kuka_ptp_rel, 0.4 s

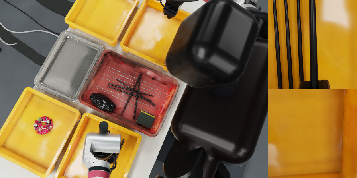R joints -12 -44 -20 -112 -45 108 -80, 252 -424 156, -1 -3 -100, -9 -100 3, 45. L joints -59 75 -74 -115 51 77 -71, 262 333 89, 1 30 -96, 100 4 2, 7. Camera 166 204 1104, 9 -20 -97, -91 -42 0

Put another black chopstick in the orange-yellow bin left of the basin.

L: PTP_REL {A1 4.16, A2 -6.55, A3 -0.17, A4 9.78, A5 -4.52, A6 -4.20, A7 1.76}
L: GRIP(0.0)
